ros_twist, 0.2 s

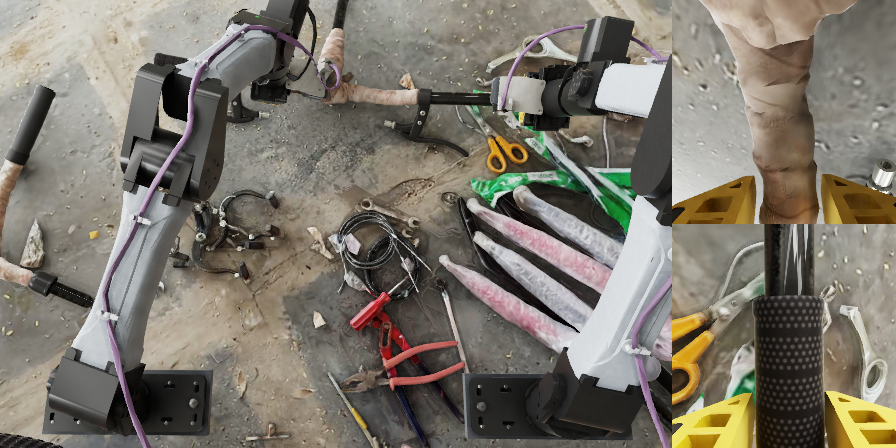R 491 -321 102, 42 20 -89, 91 -2 42, 31. L 547 123 54, 28 10 -96, -96 10 -27, 29. Camera 54 5 921, 25 0 -97, 1 -100 0

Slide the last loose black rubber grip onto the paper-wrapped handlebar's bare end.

right_twist: {linear: {x: 0.003, y: 0.072, z: -0.015}, angular: {x: -0.06, y: 0.02, z: -0.02}}
right_gripper: {position: 0.028}
left_twist: {linear: {x: 0.000, y: 0.000, z: 0.000}, angular: {x: 0.00, y: 0.00, z: 0.00}}
left_gripper: {position: 0.000}
